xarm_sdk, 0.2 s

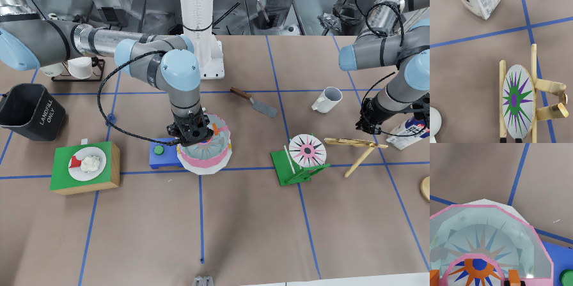R 541 -38 199, 0 -1 -100, 29 -96 1, 11. L 525 563 204, -7 20 -98, 98 -17 -10, 12. Camera 852 -1 823, -41 6 -91, 6 100 4
right.set_servo_cartesian([540.8, -38.1, 199.2, 179.6, 0.0, 17.1])
right.set_gripper_position(108)
left.set_servo_cartesian([525.2, 563.1, 204.5, -174.1, -10.4, 79.4])
left.set_gripper_position(119)

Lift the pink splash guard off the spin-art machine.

right.set_servo_cartesian([540.0, -35.1, 225.0, 179.8, -0.2, 17.2])
right.set_gripper_position(0)
left.set_servo_cartesian([525.2, 563.0, 204.5, -174.2, -10.4, 79.4])
left.set_gripper_position(123)
